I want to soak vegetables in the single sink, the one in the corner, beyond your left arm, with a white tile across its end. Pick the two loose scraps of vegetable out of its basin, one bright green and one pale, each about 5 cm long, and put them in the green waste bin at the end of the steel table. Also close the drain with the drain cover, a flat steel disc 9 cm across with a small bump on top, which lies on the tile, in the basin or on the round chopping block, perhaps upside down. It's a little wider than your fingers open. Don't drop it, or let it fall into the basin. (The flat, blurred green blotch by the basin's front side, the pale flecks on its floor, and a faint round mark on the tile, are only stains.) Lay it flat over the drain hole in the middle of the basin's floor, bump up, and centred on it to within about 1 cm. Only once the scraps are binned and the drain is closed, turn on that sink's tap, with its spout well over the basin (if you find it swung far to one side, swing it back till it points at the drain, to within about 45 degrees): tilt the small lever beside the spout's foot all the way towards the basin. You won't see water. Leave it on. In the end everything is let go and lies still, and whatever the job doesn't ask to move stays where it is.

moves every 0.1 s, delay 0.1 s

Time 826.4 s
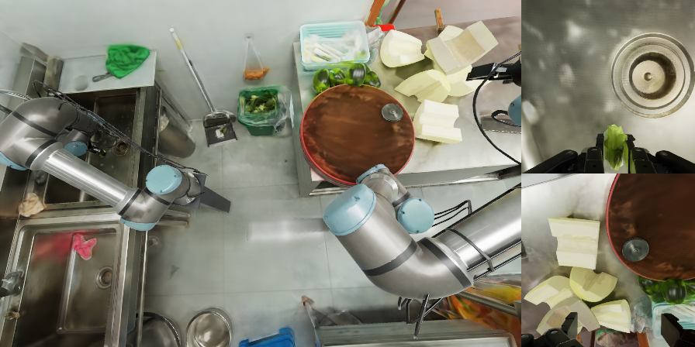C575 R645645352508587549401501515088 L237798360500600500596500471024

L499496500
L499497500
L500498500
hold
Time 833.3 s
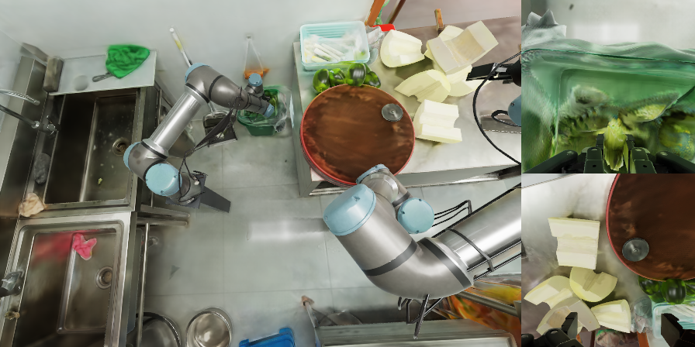C575 R645645352508587549401501515088 L476847465505599511400505495024

hold
hold
L499499500500500500534
L499499500500500500534
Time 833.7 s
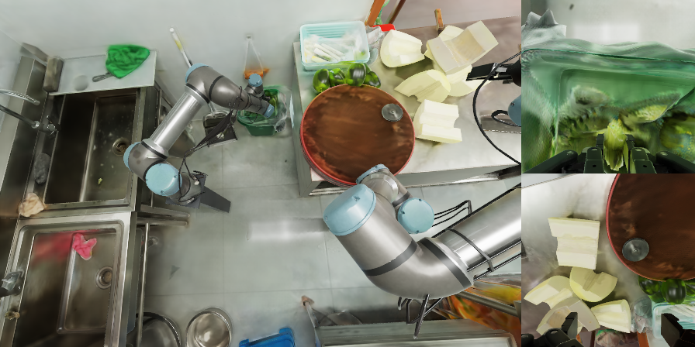C575 R645645352508587549401501515088 L476848465505599511400506495024

L499499500500500500534
L499499500500500500534
L499499500500500500528
L500499500500500500514
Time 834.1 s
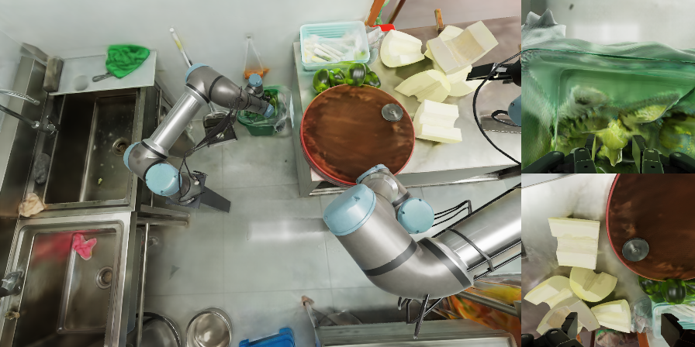C575 R645645352508587549401501515088 L476848465505599511400506495050

hold
L501498501
hold
hold
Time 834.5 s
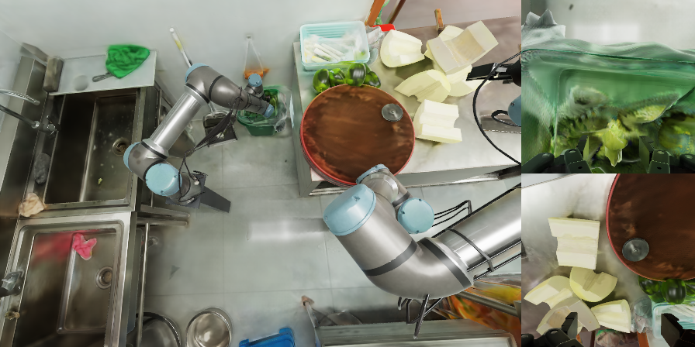C575 R645645352508587549401501515088 L476848465505599511400506495057

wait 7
L498497501
L491486505500498500500
L479470509500496500500
L463449514500493500500
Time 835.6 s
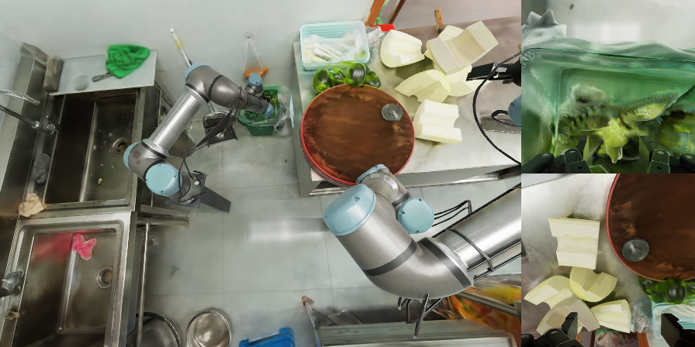C575 R645645352508587549401501515088 L476846466505599511400506495057

L445428517499491501500
L427408517499489501500
L409390513499486501500
L425411508499489501500
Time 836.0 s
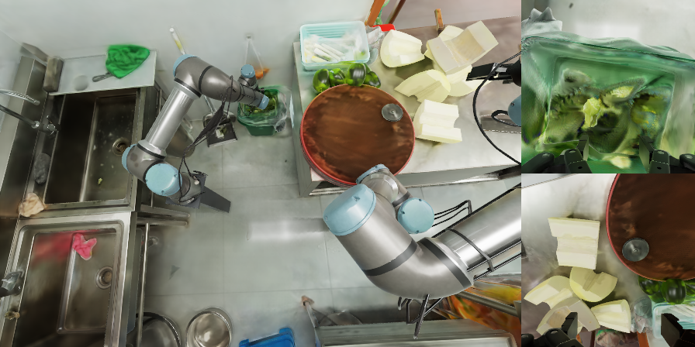C575 R645645352508587549401501515088 L464831469504599511401505488057

L412402500500487501500
L399393490499486502500
L416414489500488502500
L400402477499486502500
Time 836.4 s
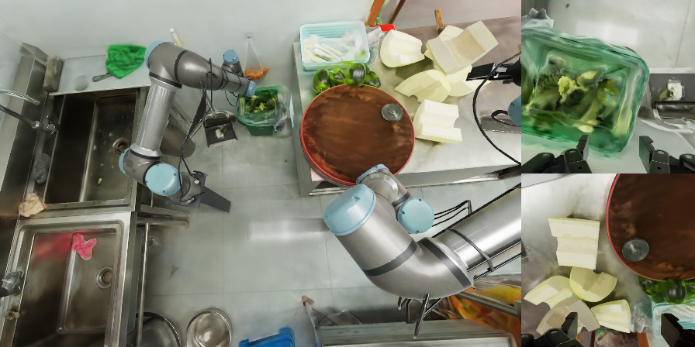C575 R645645352508587549401501515088 L443806471502599511403505477057

L425429479499490501500
L408416464499487501500
L392406447499485501500
L410423453499488501500
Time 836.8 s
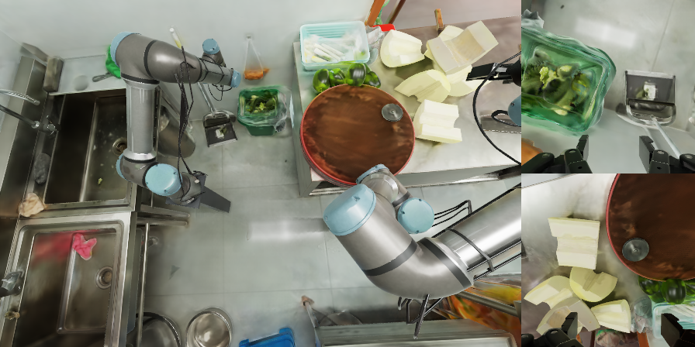C575 R645645352508587549401501515088 L422785465500599510406503467057

L397416435499486502500
L424440448499489501500
L412434429499487502500
L404432410499485501500
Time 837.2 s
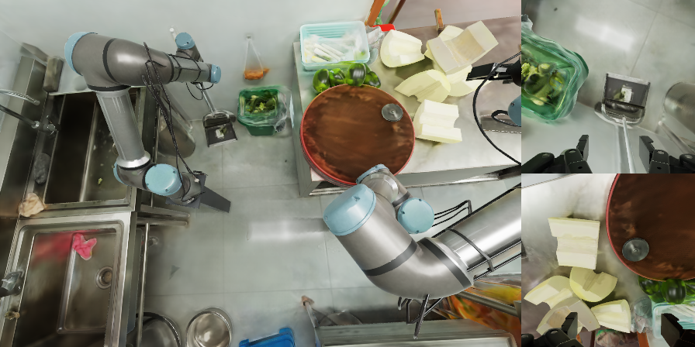C575 R645645352508587549401501515088 L399766452498600509410502457057

L422446423499487501500
L417446406499486501500
L418451394499485501500
L436463413499488501500
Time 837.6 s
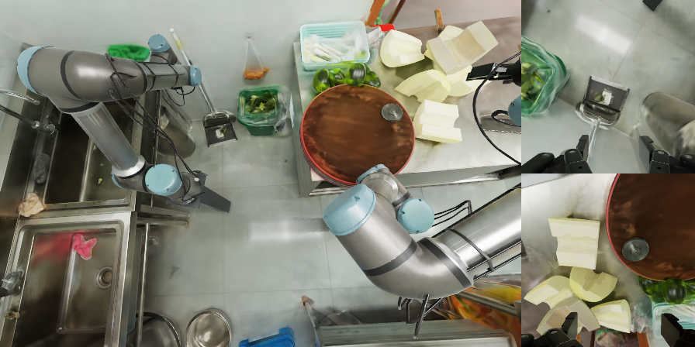C575 R645645352508587549401501515088 L379751433496600508415501447057

L436467402499487501500
L441473397499487501500
L444478390499487501500
L450484390499487501500
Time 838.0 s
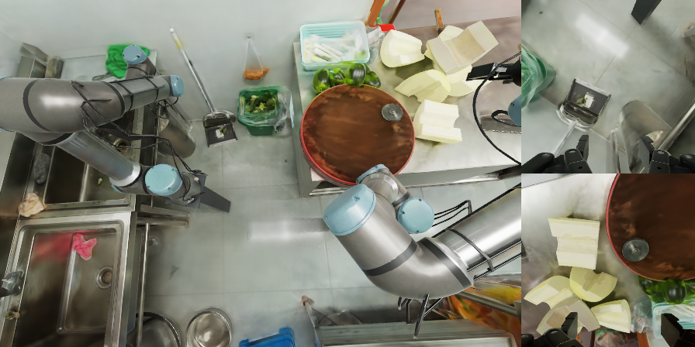C575 R645645352508587549401501515088 L363742409495600507421500438057

L458490400499488501500
L468495416499490501500
L478498438499493501500
L487500459499495501500
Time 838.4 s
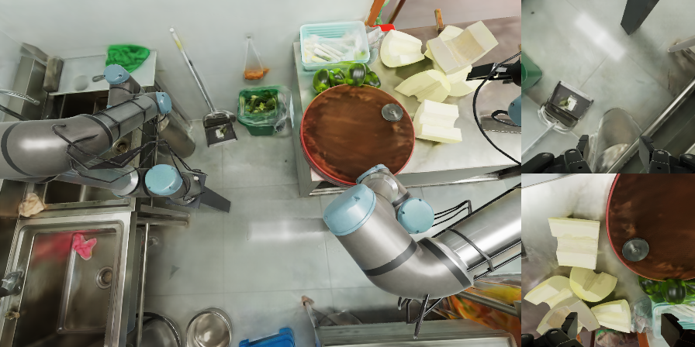C575 R645645352508587549401501515088 L353738385494600506428500431057

L493501476499497501500
L496501487
L498501493
L498501496
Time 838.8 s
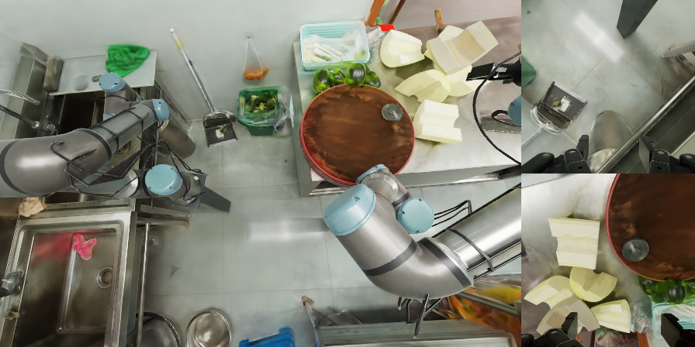C575 R645645352508587549401501515088 L350738378493600505430499429057

L499501498
L499501498
hold
L496501501500498500500
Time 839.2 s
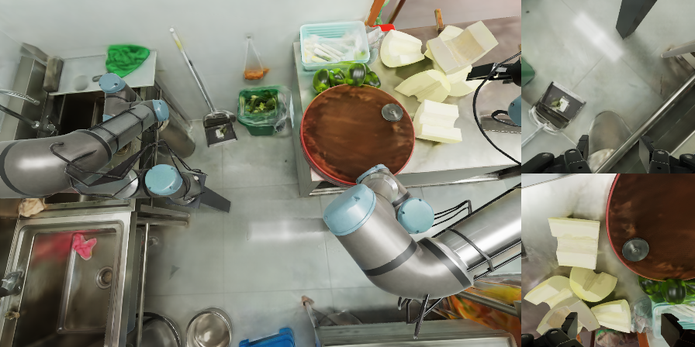C575 R645645352508587549401501515088 L350738377492600505430498428057

L486501505500492500500
L469503510500483500500
L447505516501472500500
L422510518501460500500
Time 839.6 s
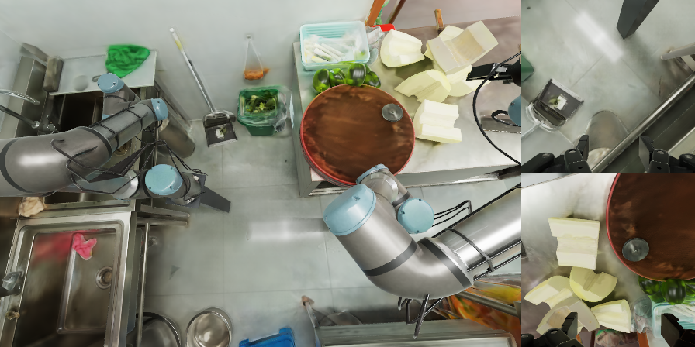C575 R645645352508587549401501515088 L347739378492600504435498424057

L397518516501449501500
L373527508501440501500
L395524503501452501500
L380533490501447501500
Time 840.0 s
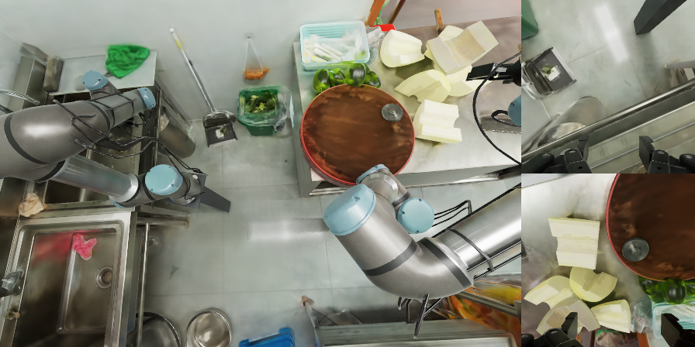C575 R645645352508587549401501515088 L325742381491600501469498405057

L366543474501442501500
L391536475501453501500
L374548457501446502500
L407537464501460502500
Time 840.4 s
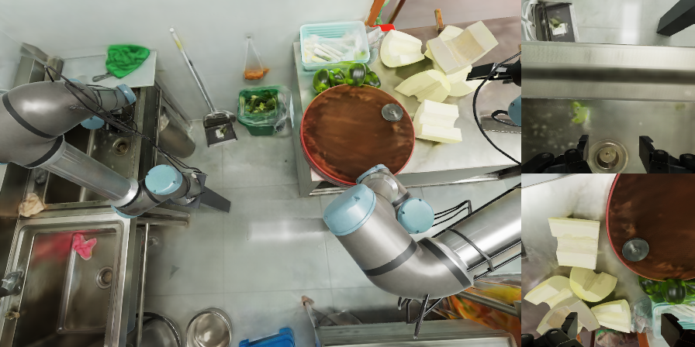C575 R645645352508587549401501515088 L296751377490599497513499401057

L391549444501453502500
L419538455500465501500
L403551433500456502500
L396563412500450502500
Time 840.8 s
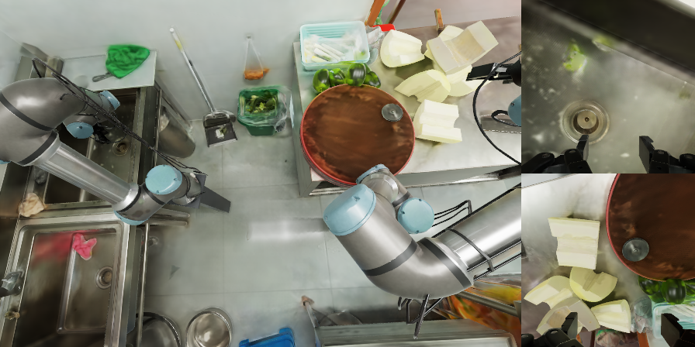C575 R645645352508587549401501515088 L272761366490599494547499412057

L415553424500459502500
L414561408501455502500
L439545431501468502500
L440551420500465502500
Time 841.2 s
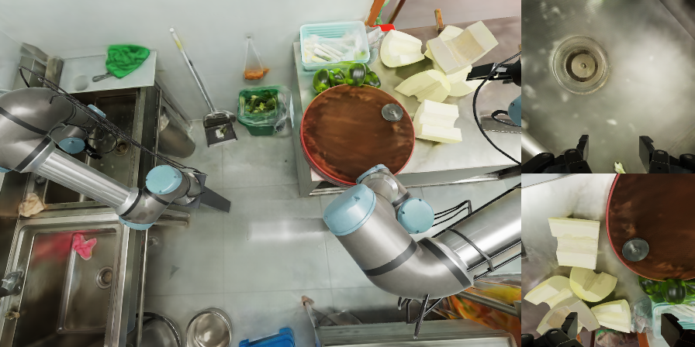C575 R645645352508587549401501515088 L250774346491599491576500435057

L444553415500465502500
L450552416500467502500
L461543429500473501500
L474530451500482501500
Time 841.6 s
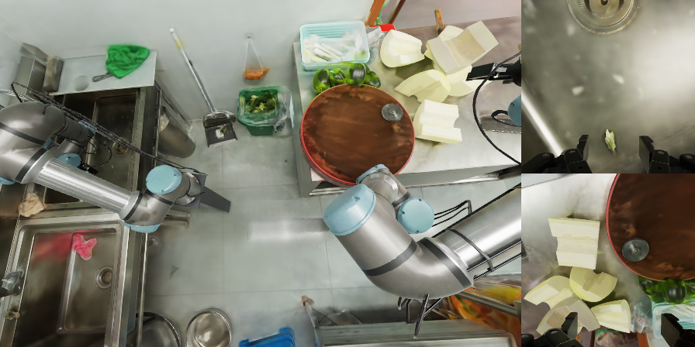C575 R645645352508587549401501515088 L237786327493599488591502459057

L485518471500489501500
L492510485500494501500
L496505493
L497503498
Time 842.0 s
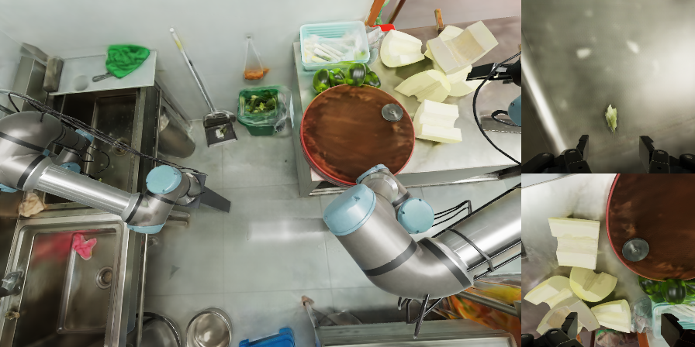C575 R645645352508587549401501515088 L232792317494599487596502470057

L498502500
L498501501
hold
hold
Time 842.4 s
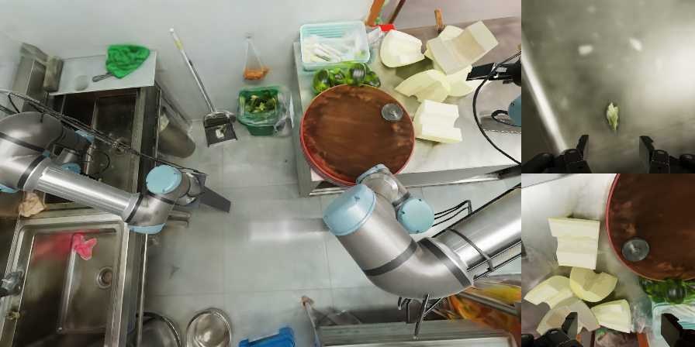C575 R645645352508587549401501515088 L232792317494599487596503472057

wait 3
L501506501503498498500
L502512502506496497500
L502517503509494496500
L502518503509493496500
L501519503508493496500
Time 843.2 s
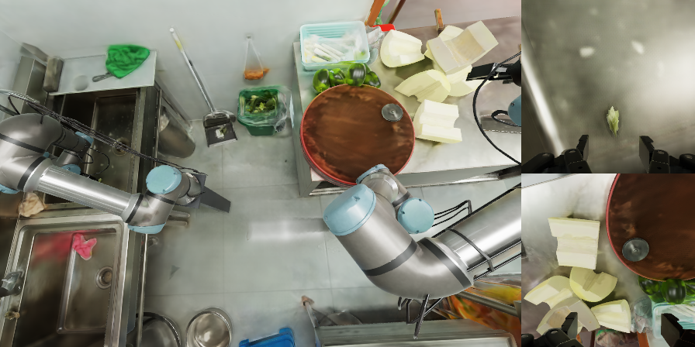C575 R645645352508587549401501515088 L232795318496600491597502474057

L501521503507494497500
L501522502506495497500
L501520502505496498500
L500519501504497498500
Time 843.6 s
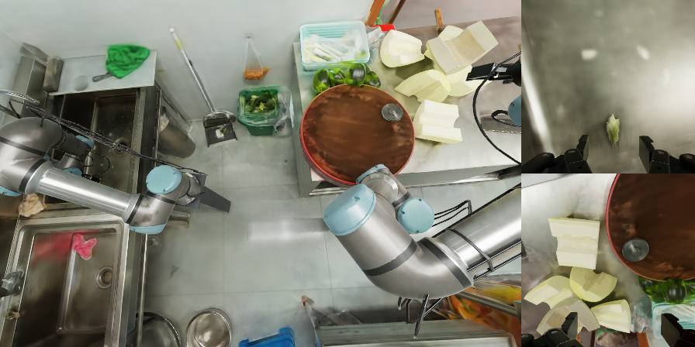C575 R645645352508587549401501515088 L232799318499600497598501479057

L500518500503498499500
L500518500
L500518500
L500514500
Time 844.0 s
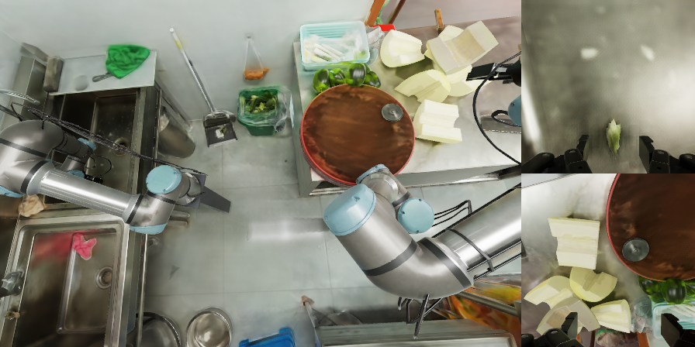C575 R645645352508587549401501515088 L232804319500600500598500481057

L500509500
L500505499
L500503499
hold
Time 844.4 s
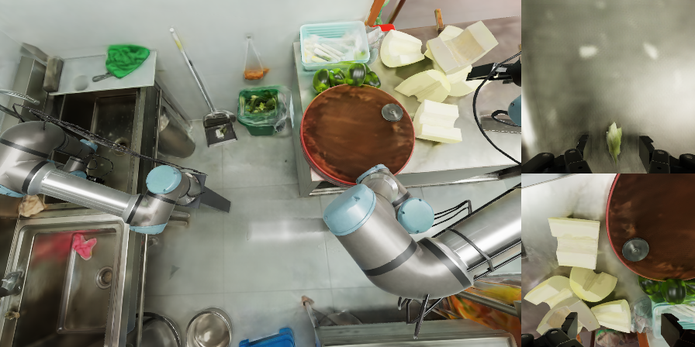C575 R645645352508587549401501515088 L232806319500600500598500481057

L500501500500500500460
L500500500500500500460
L500500500500500500460
hold
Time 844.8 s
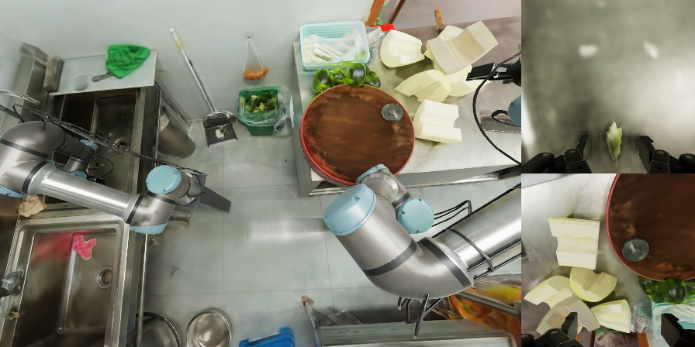C575 R645645352508587549401501515088 L232807318500600500598500481051

L500500500500500500460
L500500500500500500468
L500500500500500500481
L500500500500500500482
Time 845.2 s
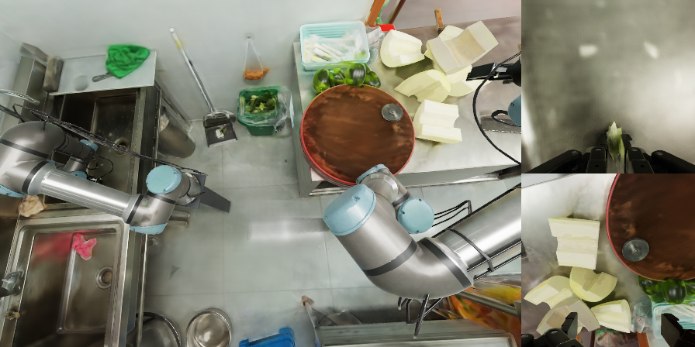C575 R645645352508587549401501515088 L232807318500600500598500481016

L500500500500500500484
L500500500500500500484
L500500500500500500484
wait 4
L500494500
L500488500
L500488500
L500483500
L501481500
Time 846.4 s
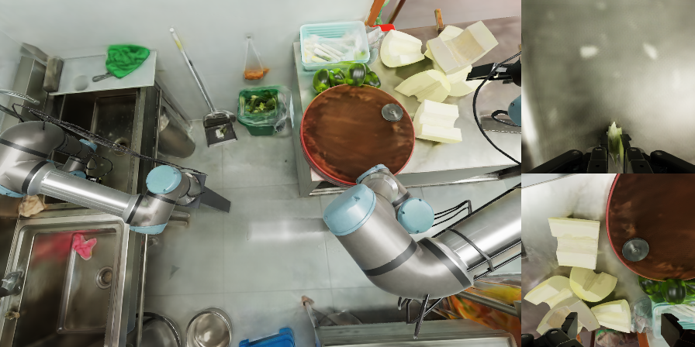C575 R645645352508587549401501515088 L232805319500600500598500481015

L501484500
L501482500
L500480500
L500484500
